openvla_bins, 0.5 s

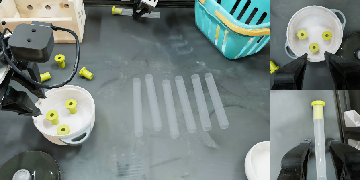R 2 -241 717, -46 39 79, 15 -85 50, 26. L -178 25 424, 38 57 73, 2 78 -63, 31. Camera 426, 2 -62 -78

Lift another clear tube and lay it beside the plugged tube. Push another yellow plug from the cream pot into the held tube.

126 123 122 130 126 129 91 141 128 127 135 81 176 118
